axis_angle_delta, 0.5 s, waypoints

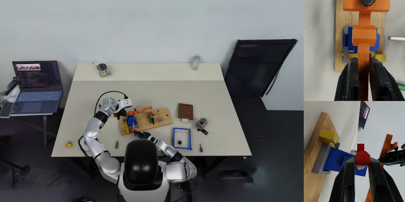R 264 53 102, 54 82 -19, -6 26 96, 14. L 363 116 148, 12 -41 -91, -97 -26 -1, 12. Camera -180 -18 1068, 57 -2 -82, 0 -100 2

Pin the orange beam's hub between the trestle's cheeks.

right position: 0.0 0.0 0.0; gripper: 0.0
left position: 0.0 0.1 -1.3; rotation: 0.30 -0.95 0.05 5.9; gripper: 0.0
